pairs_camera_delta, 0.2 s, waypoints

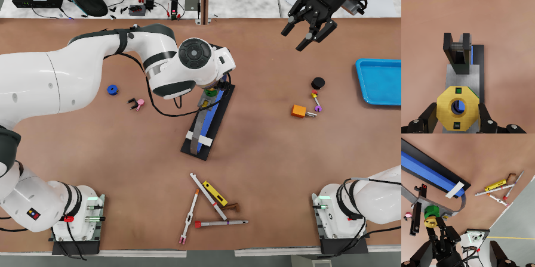R 263 -268 692, -52 63 58, 40 78 -49, 69. L 36 -176 868, 14 0 99, 94 32 -13, 51. Camera 1046, 0 -36 -93

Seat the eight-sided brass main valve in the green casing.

R: rotation rx=+0.0 ry=-0.1 rz=-0.1 grip=+1 | L: position x=+2 y=-2 z=+0 rotation rx=-0.1 ry=+0.0 rz=+0.0 grip=-40
